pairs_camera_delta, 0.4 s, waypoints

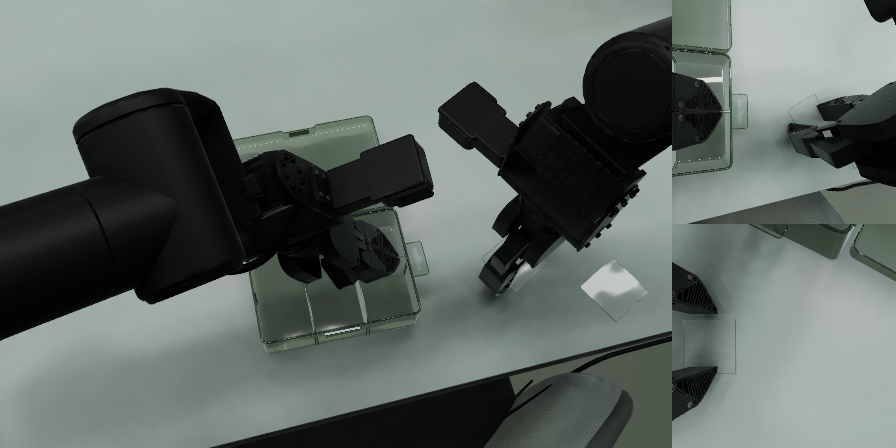R 192 39 887, 0 38 92, 76 -60 25, 49. L 47 36 835, 49 23 84, 19 91 -37, 1. Camera 845, 0 -38 -93

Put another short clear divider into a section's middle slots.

R: grip=-8 | L: position x=+0 y=+2 z=+4 rotation rx=-0.2 ry=-0.1 rz=+0.0 grip=+10
